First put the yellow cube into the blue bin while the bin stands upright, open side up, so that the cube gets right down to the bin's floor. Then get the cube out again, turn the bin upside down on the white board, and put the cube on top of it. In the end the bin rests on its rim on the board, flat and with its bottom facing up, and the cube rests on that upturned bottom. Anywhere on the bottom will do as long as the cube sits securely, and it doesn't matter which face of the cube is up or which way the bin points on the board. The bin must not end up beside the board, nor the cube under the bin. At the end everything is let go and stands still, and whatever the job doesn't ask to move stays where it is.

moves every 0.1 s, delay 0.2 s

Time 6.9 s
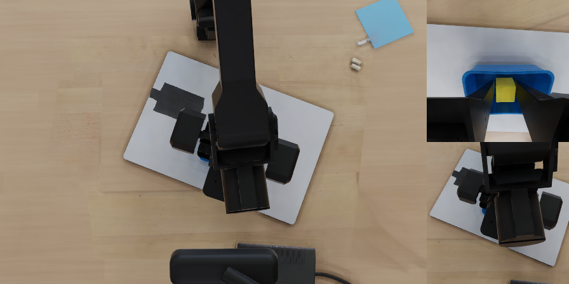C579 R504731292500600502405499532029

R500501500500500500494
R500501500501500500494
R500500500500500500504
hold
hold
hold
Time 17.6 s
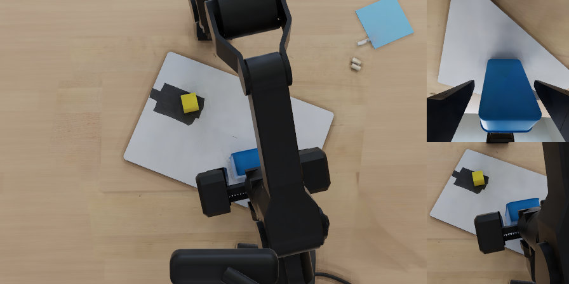C579 R511722286490590543402499479086

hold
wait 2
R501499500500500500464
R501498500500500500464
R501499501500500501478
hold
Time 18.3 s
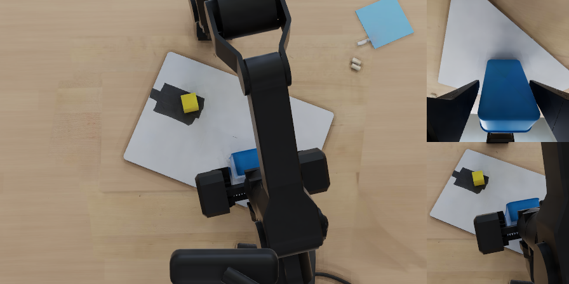C579 R511722286490590542402500479063

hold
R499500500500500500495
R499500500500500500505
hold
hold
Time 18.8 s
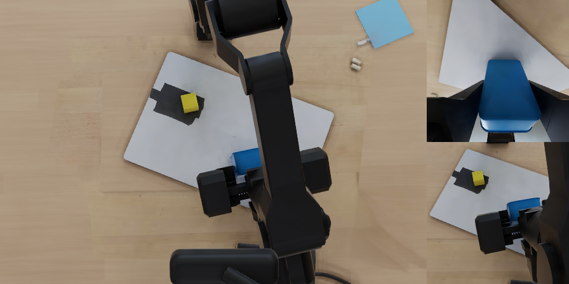C579 R511722286490590542402499479055

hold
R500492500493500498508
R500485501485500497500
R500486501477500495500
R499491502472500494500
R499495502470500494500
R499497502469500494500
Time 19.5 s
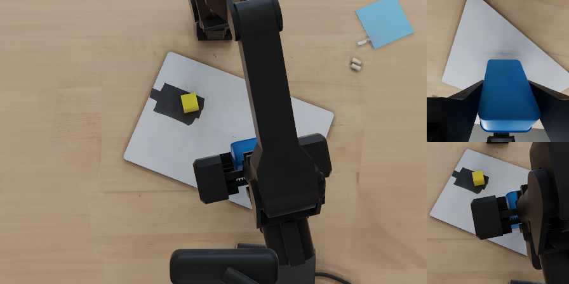C579 R511717287494596526402499479056

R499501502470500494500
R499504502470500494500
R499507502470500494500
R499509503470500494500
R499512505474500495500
